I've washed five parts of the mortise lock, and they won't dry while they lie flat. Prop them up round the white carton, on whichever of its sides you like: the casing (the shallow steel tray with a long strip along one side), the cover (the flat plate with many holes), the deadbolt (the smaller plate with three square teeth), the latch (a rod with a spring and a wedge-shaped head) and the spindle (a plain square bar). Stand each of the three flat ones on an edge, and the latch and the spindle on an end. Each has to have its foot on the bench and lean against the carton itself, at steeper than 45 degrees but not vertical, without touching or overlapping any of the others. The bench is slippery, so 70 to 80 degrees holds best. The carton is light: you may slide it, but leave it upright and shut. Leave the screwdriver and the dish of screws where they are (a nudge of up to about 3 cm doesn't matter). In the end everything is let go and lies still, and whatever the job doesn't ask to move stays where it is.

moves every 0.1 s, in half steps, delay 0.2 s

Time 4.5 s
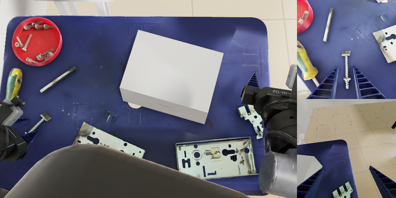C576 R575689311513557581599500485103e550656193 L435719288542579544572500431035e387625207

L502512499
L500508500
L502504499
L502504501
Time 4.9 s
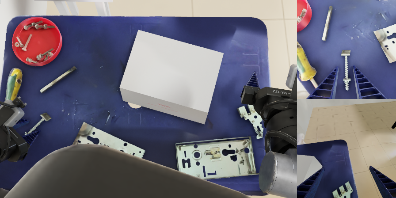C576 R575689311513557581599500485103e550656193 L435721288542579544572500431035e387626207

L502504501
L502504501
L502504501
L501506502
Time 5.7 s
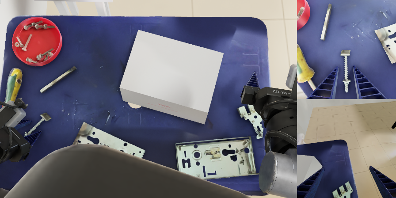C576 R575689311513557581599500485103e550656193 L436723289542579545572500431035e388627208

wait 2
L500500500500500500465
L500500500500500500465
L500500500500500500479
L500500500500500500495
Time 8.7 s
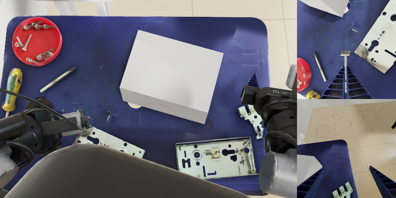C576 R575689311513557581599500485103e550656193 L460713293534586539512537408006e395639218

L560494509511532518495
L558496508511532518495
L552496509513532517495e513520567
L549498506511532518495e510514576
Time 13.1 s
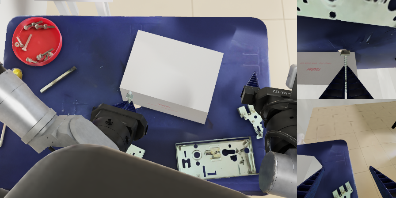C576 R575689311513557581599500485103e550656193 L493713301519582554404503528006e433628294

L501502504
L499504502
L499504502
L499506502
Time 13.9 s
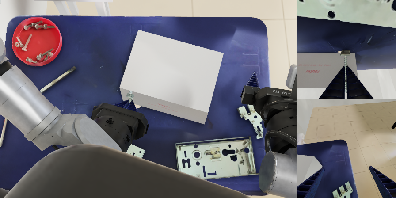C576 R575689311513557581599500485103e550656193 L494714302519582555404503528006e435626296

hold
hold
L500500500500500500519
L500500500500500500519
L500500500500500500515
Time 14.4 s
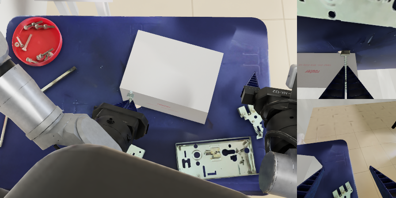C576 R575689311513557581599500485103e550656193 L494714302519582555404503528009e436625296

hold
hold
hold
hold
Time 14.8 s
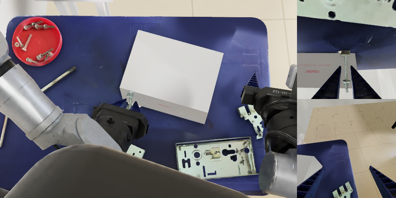C576 R575689311513557581599500485103e552656192 L494714302519582555404503528023e436625296

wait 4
R496520493496490499488 L496488485
R492540484494482500488 L492478469
R493558475491480498493e569480471 L477462475498496494500
R491564473491480498500e569478471 L463450487496492491500
R491556475491482498500 L451450511495486489500
R491546480492486500500 L455452526493482483500
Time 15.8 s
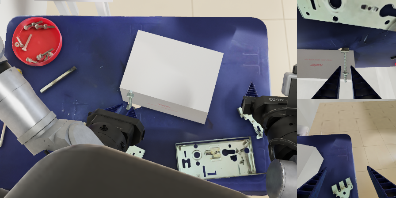C576 R573698307502560580600499499093e560654189 L489707297519582554403506525023e431623297

R494536485496488499500 L461460531493484483500
R495532487496488499500 L461462533494484485500e417464491
R496530485496488499500 L458460536494484485500e411460484
R497528488496490499500 L455464535494484485500
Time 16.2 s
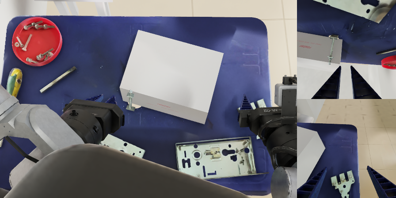C576 R572706304494563577600499508093e567651187 L480698303522582553402518513023e417614298

R497528488496488499500 L458464536495482483500
R496526491496486499500 L454464539493480481500
R498522492496490499500 L461470533494484485500
R497518495496490499500 L465474532496484485500
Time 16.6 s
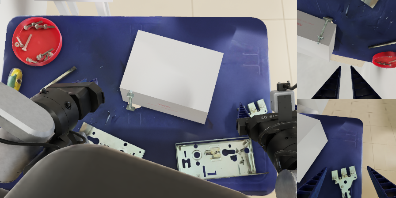C576 R571711302488565575599499516093e571649186 L472692310525582552404528501023e403605294

R497516495496488499500 L470476527494484485500e452462467
R501514496496490499500 L469480525495484487500
R501508498498494501500 L483488515498490492500
R499508498498492501500 L485490512498490492500
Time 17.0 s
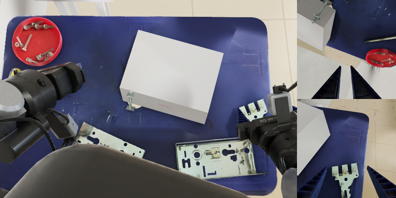C576 R570715300482568571597500524093e576647188 L464686316528581551409539487023e392595288

R499508498498490499500 L487490512495488489500
R502508499498492499500 L485490512495488489500
R502506499498494499500 L487492512497490490500
R502506499498494499500 L487494512498492494500
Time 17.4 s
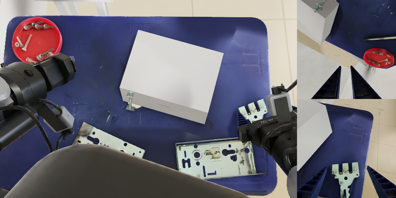C576 R570717300478569569595500530093e579646190 L462684318530581551413545479023e388591285

L488494509498490492500
L488494509497488490500
L488494509496488491500
L490494509496490491500
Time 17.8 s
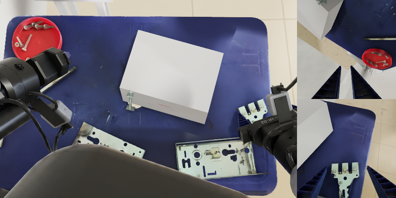C576 R570717300477569568595500532093e580645191 L460683319531580551417549473023e386589283

L494496508499494496500
L497500503
L499500502
hold
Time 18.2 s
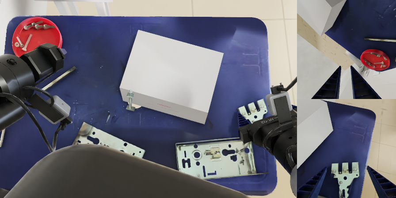C576 R570717300477570568595500532093e580645191 L459683320532580551421552468023e385587282

hold
R498506501
R496510501
R496512501
R494512502501498502500
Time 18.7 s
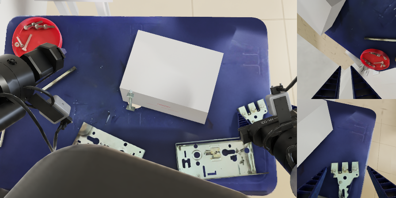C576 R570718300477570568595500532093e580645191 L459683320532580551421552468023e385587282

R494512502
R497510503
R497508503502498499500
R495508503
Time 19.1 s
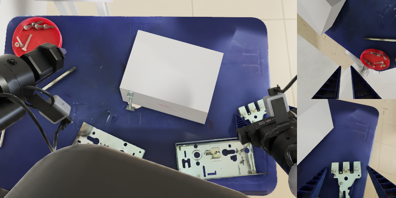C576 R569721300476570567594500533093e580646192 L459683320532580551421552468023e385587282

R498508501
R498504501
R498504501
R497504503
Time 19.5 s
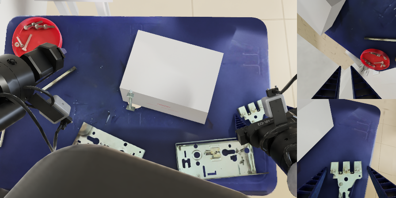C576 R569722300476570568594500534093e580646193 L459683320532580551421552468023e385587282

R496506501
R498506499
R500500500
hold
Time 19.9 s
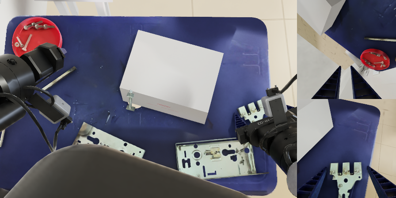C576 R569722301475569568594499534093e579646193 L459683320532580551421552468023e385587282

hold
hold
R500500500500500500460
R500500500500500500460
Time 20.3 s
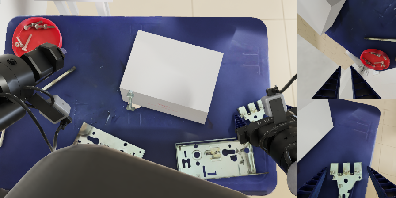C576 R569722301475569568594500534093e579646193 L459683320532580551421552468023e385587282

R500500500500500500471
R500500500500500500482
R500500500500500500482
R500500500500500500482
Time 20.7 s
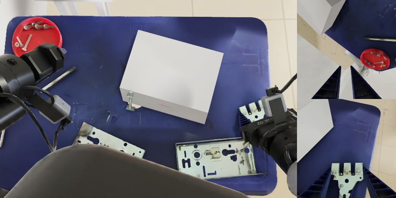C576 R569722301475569568594500534069e580646193 L459683320532580551421552468023e385587282

R500490500
R500480500
R501462502
R501452502
R501468504
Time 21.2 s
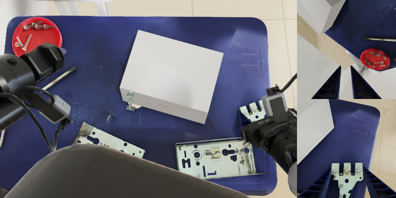C576 R569719300475570567594500534069e580645192 L459683320532580551421552468023e385587282

R501488504
hold
hold
R491486496502486491490
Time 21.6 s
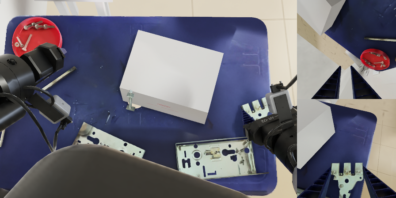C576 R569715300475569568594500535069e582644191 L459683320532580551421552468023e385587282

R484474494501474481490
R471466491502468477490
R463460491502466477490
R455460487502466477490
R453460486503466479490
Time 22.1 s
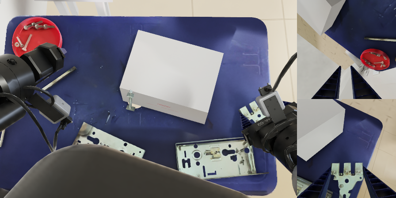C576 R564710298473573562584486553069e585641191 L459683320532580551421552468023e385587282

R445464481501466479490
R446466483502466477490
R442468482503466479490
R441472480503466479490
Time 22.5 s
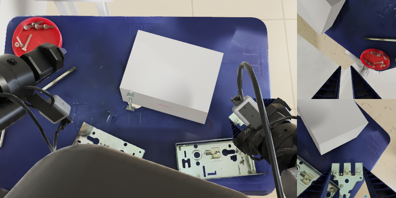C576 R555703294471578556565473571069e588639192 L459683320532580551421552468023e385587282

R442478482502466477490
R442482482502466477490
R442486484503466479490
R442492484501466479490
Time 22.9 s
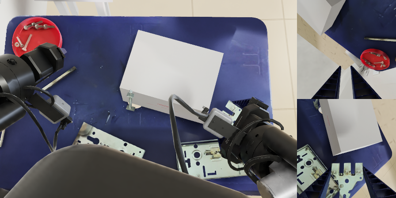C576 R544699289473583549541464584069e589639197 L459683320532580551421552468023e385587282

R445498486501468479490
R447500489503466479490
R449506489501466479490
R454508491501466479490
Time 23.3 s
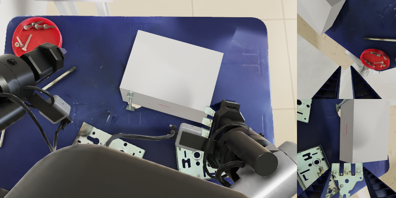C576 R534699286476587543514459590069e587641204 L459683320532580551421552468023e385587282

R457512493501466479490
R463516493500468477490
R465518495500468477490
R468520498503466479490e497486561
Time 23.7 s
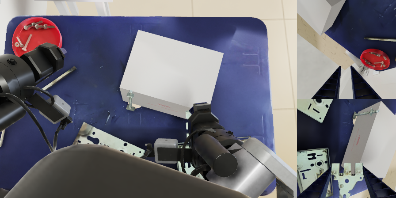C576 R526701284480590538485459590069e585642213 L459683320532580551421552468023e385587282

R473522501503466479490e503478567
R482522503502468475490
R482522503500468475490
R480522503500466477490e488480563
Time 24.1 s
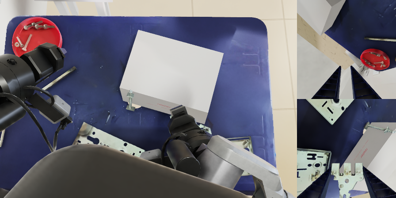C576 R521706284487593535458463583069e583640224 L459683320532580551421552468023e385587282

R487524507500466477490e491470567
R490522509502466477490
R490522509502468477490
R492522508500468477490e478474558
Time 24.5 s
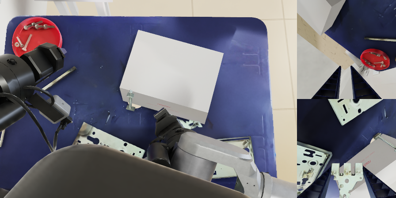C576 R518711285495594533434472570069e580636235 L459683320532580551421552468023e385587282

R495520512500468477490e479464563
R500516515502468477490
R498510507501480487490
R498508507501484489490e485472537
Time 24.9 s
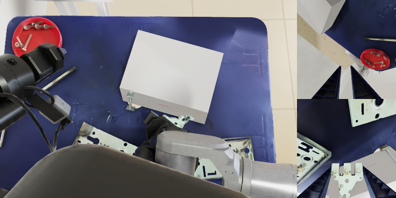C576 R517715286503595533416484552069e575632245 L459683320532580551421552468023e385587282

R498510509500478485490e479464547
R501508510502476483490
R503510510502478483490
R500510508502476483490e470472537
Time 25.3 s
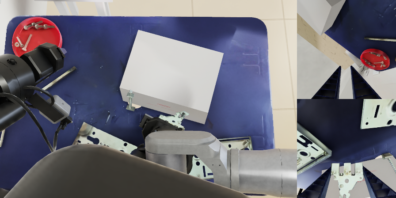C576 R518717288507594533409492541069e571627252 L459683320532580551421552468023e385587282

R500508508500478485490e471464541
R502502508500488492490
R501500504
hold
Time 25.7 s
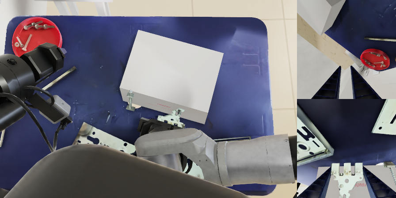C576 R518719289511593535404501529069e567624257 L459683320532580551421552468023e385587282

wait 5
R501504502
R502510506499498502490
R502510506e492476519
R507506504496500501490e488466526
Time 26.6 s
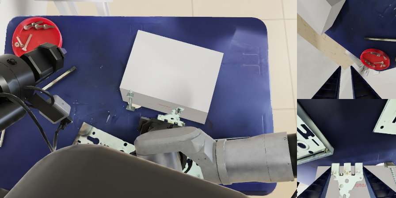C576 R517719289510593534404500527069e567622258 L459683320532580551421552468023e385587282

R504500507
R503500505
R502504501
R502504499e487484514
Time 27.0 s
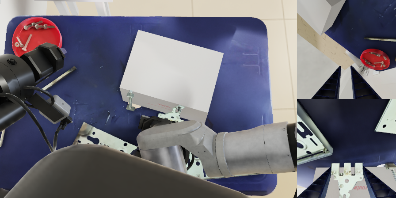C576 R518720290509594533404500527069e565618261 L459683320532580551421552468023e385587282

R500504500e485482514
R501502504
R502504501
R500504500
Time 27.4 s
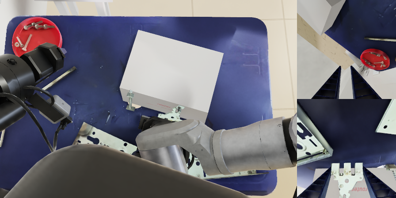C576 R518721290509594533404500527069e564617262 L459683320532580551421552468023e385587282

R500500500
R500500500
hold
hold
